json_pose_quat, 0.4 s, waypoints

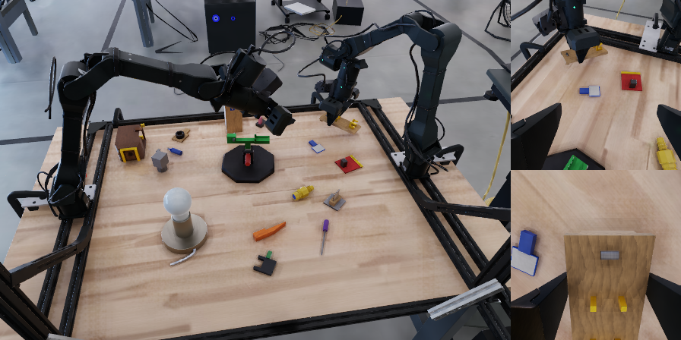R 245 -301 51, -7 16 -98, 72 -67 -16, 60. L 92 -89 202, 30 -78 -55, -94 -35 -1, 79. Camera -659 95 726, 72 -11 -69, -15 -99 0
{"right": {"position": [0.245, -0.301, 0.051], "rotation": [0.089, -0.914, -0.396, 0.000], "gripper": 0.060}, "left": {"position": [0.092, -0.089, 0.202], "rotation": [0.265, 0.723, -0.504, 0.392], "gripper": 0.079}}

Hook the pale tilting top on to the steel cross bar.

{"right": {"position": [0.239, -0.294, 0.056], "rotation": [0.112, -0.928, -0.355, 0.001], "gripper": 0.019}, "left": {"position": [0.085, -0.113, 0.212], "rotation": [0.260, 0.737, -0.470, 0.411], "gripper": 0.080}}
